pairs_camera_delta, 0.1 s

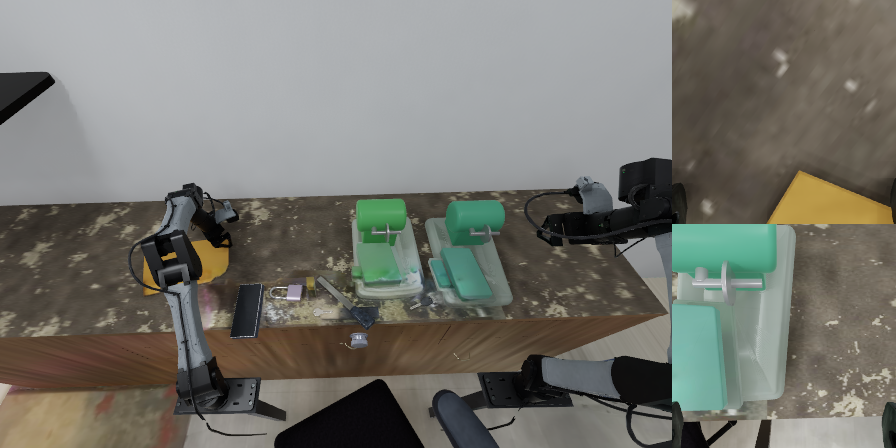R 529 19 630, 5 14 99, 100 -4 -4, 98. L -426 46 1026, 21 48 85, 63 60 -49, 97. Camera 838, -3 -62 -79

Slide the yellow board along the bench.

R: position x=+0 y=+0 z=+0 | L: position x=-13 y=+10 z=+4 rotation rx=-1.5 ry=-2.2 rz=-2.0 grip=+1
